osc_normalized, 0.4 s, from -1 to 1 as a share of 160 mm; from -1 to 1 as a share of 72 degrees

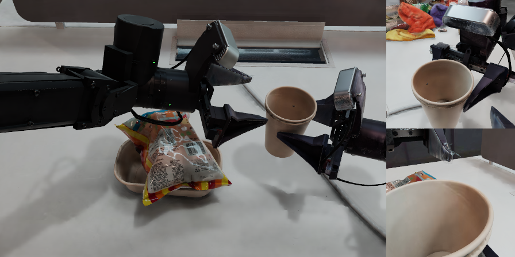R 386 -145 146, 37 92 -10, 93 -38 -3, 68. L 378 -75 200, 16 -95 -26, -98 -17 2, 87. Camera -51 -3 599, 68 2 -73, 3 -100 0

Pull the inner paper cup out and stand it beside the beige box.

[0.000, 0.000, 0.000, 0.000, 0.000, 0.000, -0.51, 0.037, -0.249, -0.045, 0.000, 0.000, 0.000, -1.00]
